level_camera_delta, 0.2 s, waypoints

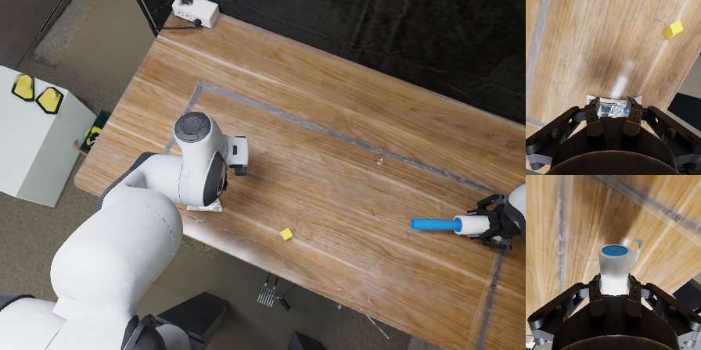R 560 921 98, -29 96 0, -2 -1 -100, 46. L -103 931 243, 7 100 -1, 1 -1 -100, 55. Camera 1036, 0 97 25, 100 0 0

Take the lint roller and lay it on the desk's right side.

R561521476501500505460 L444517500502500507501
